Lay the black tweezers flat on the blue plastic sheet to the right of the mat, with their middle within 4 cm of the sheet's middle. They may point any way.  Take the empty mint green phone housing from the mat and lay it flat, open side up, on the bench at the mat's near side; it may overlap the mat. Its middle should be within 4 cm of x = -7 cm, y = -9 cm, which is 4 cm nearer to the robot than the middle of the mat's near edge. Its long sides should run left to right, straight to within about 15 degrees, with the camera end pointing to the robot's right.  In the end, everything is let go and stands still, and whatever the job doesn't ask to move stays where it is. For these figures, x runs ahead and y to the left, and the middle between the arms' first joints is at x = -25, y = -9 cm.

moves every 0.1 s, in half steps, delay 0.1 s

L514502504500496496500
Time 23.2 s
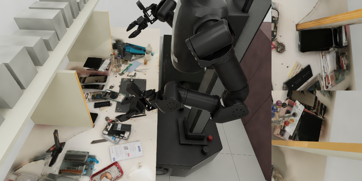C546 R477658536421559485481501598092e594647515 L470693394422560518524501597093e602640371

L526506507501492491500
L549508516501486487500e519490507
L565510521500480481500e525486513
L556510523500486484500
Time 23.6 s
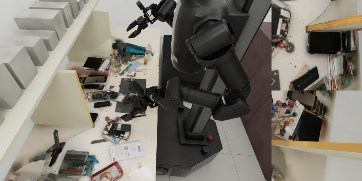C546 R477658536421559485481501598092e594647515 L477694395426567511515500599093e604639373

L554506523502486485500
L567512520503482480500
L563510524502482482500e520488529
L562510521502482482500e519488523
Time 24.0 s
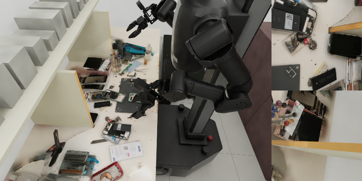C546 R477658536421559485481501598092e594647515 L491697399436577501500499600093e609637381

L563510520502484482500
L557510521502484482500
L537506516502490489500
L529504511501492491500
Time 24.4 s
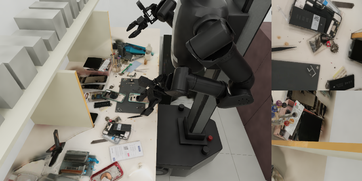C546 R477658536421559485481501598092e594647515 L501699402444583495490499599093e612635385

L531506510501492491500e504496493
L527506509500494493500
L525506506500494493500
L520504510501494494500e502498489
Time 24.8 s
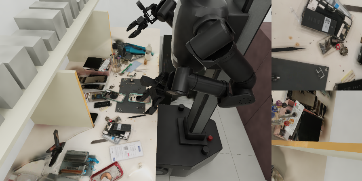C546 R477658536421559485481501598092e594647515 L506700403449586492484500599093e613634384

L517506506500496496500e499500483
L514506504500498496500
L516504505500498496500
L516504505500496496500e499500483
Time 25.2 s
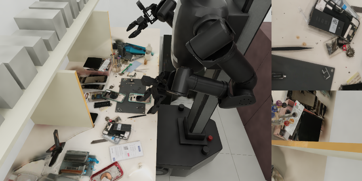C546 R477658536421559485481501598092e594647515 L510700405453588491481500598093e613634382

L511502505e494502471
L506504501
hold
hold
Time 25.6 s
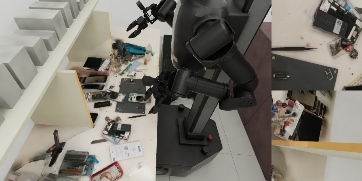C546 R477658536421559485481501598092e594647515 L511701405454588491480500598093e613634380

hold
hold
L488510500500500500460
L478520498500498500460
L460536497500498500460
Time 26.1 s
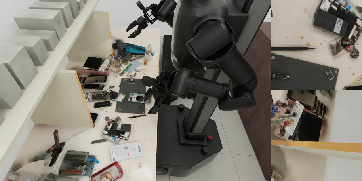C546 R477658536421559485481501598092e594647515 L510703405454588490480500598071e611636379

L453544497500498500460e443538470
L452540494500498500470e441534459
L471524494497502501481
L479520499500500500492
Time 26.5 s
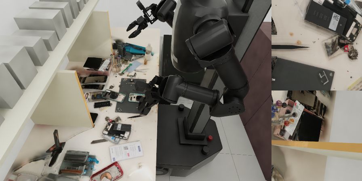C546 R477658536421559485481501598092e594647515 L502710404454588490479500598029e602641375

L481524500e469512470
L479524496e466510460
L483522494
L487516499
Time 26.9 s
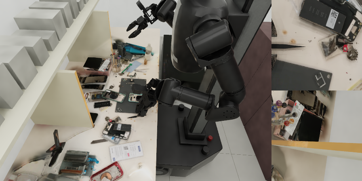C546 R477658536421559485481501598092e594647515 L498715404454588490478500598027e597643370

L489512503e478504475
L492512502e478502468
L496514500
L497514501
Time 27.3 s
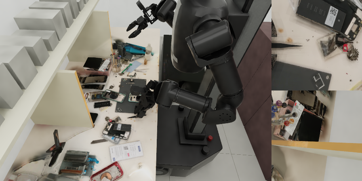C546 R477658536421559485481501598092e594647515 L497717404454588490478500598027e594643367

L496510500
L496506500e486500480
L497502501e486498477
hold
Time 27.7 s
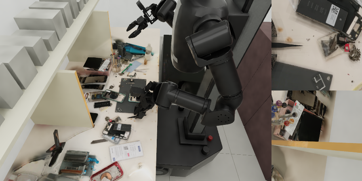C546 R477658536421559485481501598092e594647515 L496719404454588490478499598027e593643365

hold
L502502501498500499473
L502502501498500499473
L501502498500500500482
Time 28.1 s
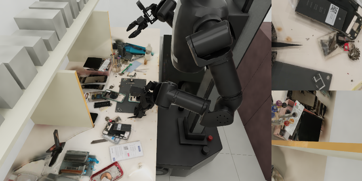C546 R477658536421559485481501598092e594647515 L496719404454588490478500598014e592643364

L502502497500500500492
L502502497500500500492
L501502498498500499492
L501502498
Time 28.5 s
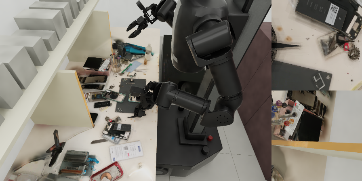C546 R477658536421559485481501598092e594647515 L496719404454588490478499598009e592643364

L501502498
L503502499
L503502499
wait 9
L501488503
L501474505
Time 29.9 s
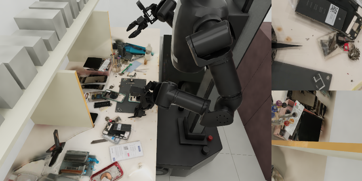C546 R477658536421559485481501598092e594647515 L496719404455588489478501598009e591644364

L495448520499508502492
L491432527498514503492
L485438536495524504492e467508485
L488450539493534503492e457510483
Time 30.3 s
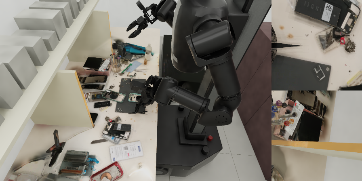C546 R477658536421559485481501598092e594647515 L498711407455589490486504599009e589644364

L487462544491538504492
L486468546491538504492
L489478552491540504492
L489484549490538505492
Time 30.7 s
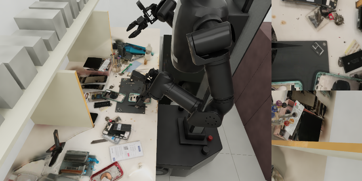C546 R477658536421559485481501598092e594647515 L496704417453588497516512598009e580647362

L494492552491538506492e458510507
L494494552491540506492e455508505
L494494555491540506492
L491492553492538509492
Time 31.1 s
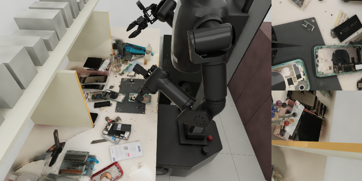C546 R477658536421559485481501598092e594647515 L496704426450586504542521588009e570648363

L494494552492538509492
L495494553492540509492
L495494553492540509492e419490483
L495494553492540509492e412486486
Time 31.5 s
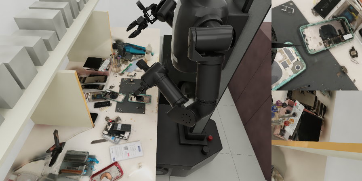C546 R477658536421559485481501598092e594647515 L496704437448584513563529572009e558648362

L495496551492540509492
L495494553492540509492
L495494553494540510492
L497494555495540511492e412468495
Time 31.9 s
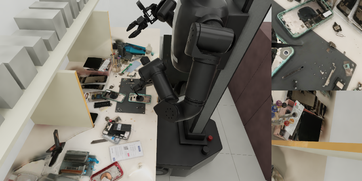C546 R477658536421559485481501598092e594647515 L495704447447582522579537550009e542644361

L499494551497540512492e410460494
L498496550497542512492
L499496551497540512492
L499494551497540512492
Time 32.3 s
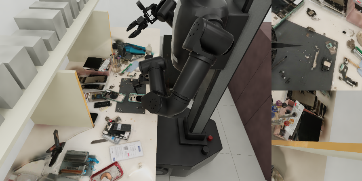C546 R477658536421559485481501598092e594647515 L494704457449579535586545525009e527637361

L503496553499540513492
L501494552499540513492
L505498553498542511492
L501496552500542512492
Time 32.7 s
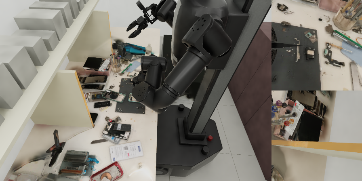C546 R477658536421559485481501598092e594647515 L494704467454575548585552500009e515629364

L502496550502540513492
L503498549502540513492
L506498548504540512492
L504500547504540512492
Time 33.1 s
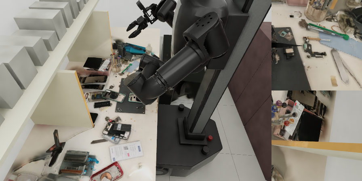C546 R477658536421559485481501598092e594647515 L494704478463570561577560479009e505620368

L505502545503540511492
L504500547503540511492
L501500552504536509492
L501500557504532509492
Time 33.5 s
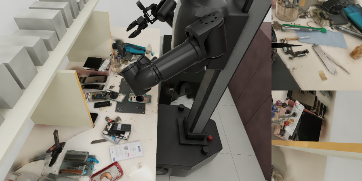C546 R477658536421559485481501598092e594647515 L494704488476566572564566461009e499614374

L503500565501522505492
L503500572501512503492
L505496569502506501492e511526540
L508502568e518536539
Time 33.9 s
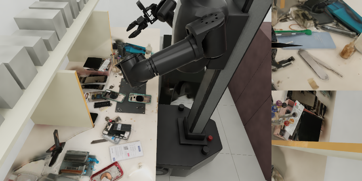C546 R477658536421559485481501598092e594647515 L493705501481565574556569454009e498614383

L508510568
L508508568
L506504548
L508504537e521526520
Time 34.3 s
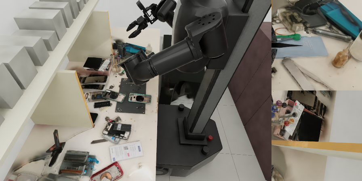C546 R477658536421559485481501598092e594647515 L493707511481564574557569455009e501619391

L507506535e523530516
L510506534
L507502530
L507502523
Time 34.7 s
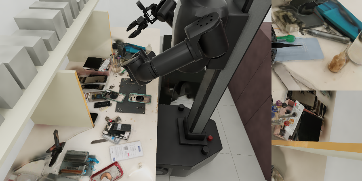C546 R477658536421559485481501598092e594647515 L492709517481565574557569455009e505623395

L508502521e517520506
L509500520e520524503
L511498513
L508498514
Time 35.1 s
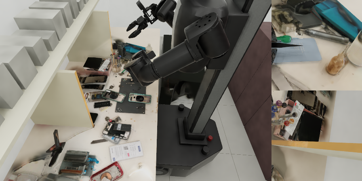C546 R477658536421559485481501598092e594647515 L493711520481565574557569455009e507626397

L507498519
L508498517
L507496511e513512498
L507494507e510512495
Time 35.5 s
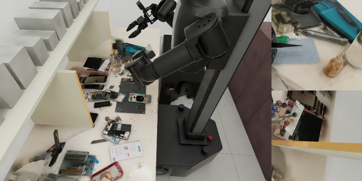C546 R477658536421559485481501598092e594647515 L492711522481565574557569455009e508627399

L507496504
L507494504
L507494504
L505496503
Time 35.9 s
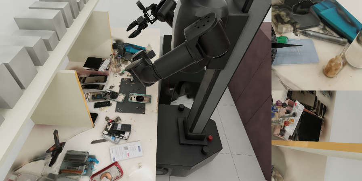C546 R477658536421559485481501598092e594647515 L493711522481564574557569455009e509628398

hold
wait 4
L506506506502502501492
L509512512504502505492
L511518513
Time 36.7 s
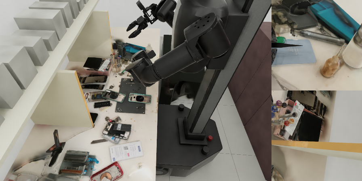C546 R477658536421559485481501598092e594647515 L493711523481563576556570456009e510629399

L513520510501500503492
L508516510e527524505
L508514510501500503492e528526503
L507514507503498499492
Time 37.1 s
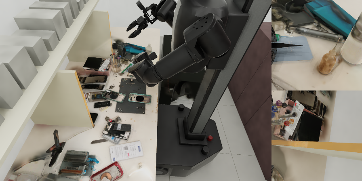C546 R477658536421559485481501598092e594647515 L496714525480562576554572456009e514632401

L503512507
L503512507
L502508504
L502504501
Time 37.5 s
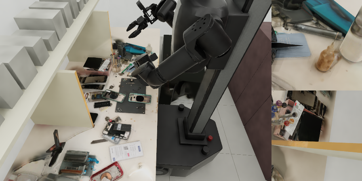C546 R477658536421559485481501598092e594647515 L497716526480561577554572456009e518635401

L499500502502498501514
L500500500502500501511
L500500500500500500509
L499504497
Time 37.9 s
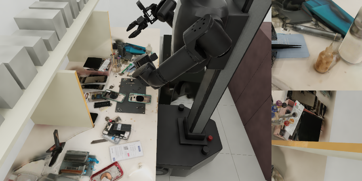C546 R477658536421559485481501598092e594647515 L496716527480560577554573457017e519636401

L499504497
L499504497
L499504497
L499504497
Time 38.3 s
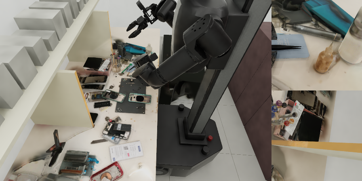C546 R477658536421559485481501598092e594647515 L496716527480560577554573457018e518635400

L499504497
L499504497
L499504497
L499504497
L499504497
L499504497
L499504497
L499504497
L499504497
L499504497
L499504497
L499504497
L502490489
L503478483
L506454464497506498500
L508432453493512496500
L499436443489516495500
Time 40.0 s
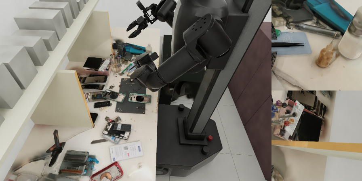C546 R477658536421559485481501598092e594647515 L498710519484565574554568451018e514633393

L495446443487520494500e464466440
L493456451488518493500e475472449
L489464449487518494531
L492468441486520496531
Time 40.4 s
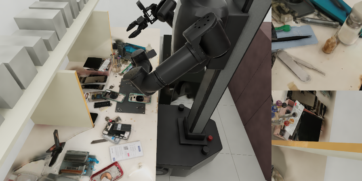C546 R477658536421559485481501598092e594647515 L499704506499575567551558436026e507626382

L488474446488518497523
L494484445485518498540
L496490437482522498536
L495492443485520498527
